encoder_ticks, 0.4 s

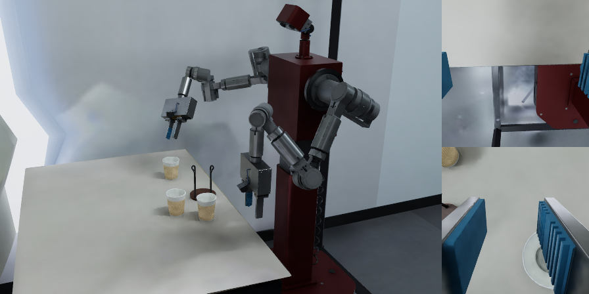R joints 164 -53 24 101 73 -67 -149, 480 -208 202, 41 50 -76, 56 -80 -22, 30. L joints -121 -77 110 -117 -35 137 -38, 366 383 133, 0 -3 -100, -1 -100 3, 74. Camera 946 1680 857, -32 -88 -34, -94 34 0
3916,1441,2324,3202,2874,1286,350,30,668,1176,3304,721,1649,3607,1614,74

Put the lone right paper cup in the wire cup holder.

3836,1320,2448,3135,2725,1093,541,30,668,1176,3304,721,1649,3607,1614,74
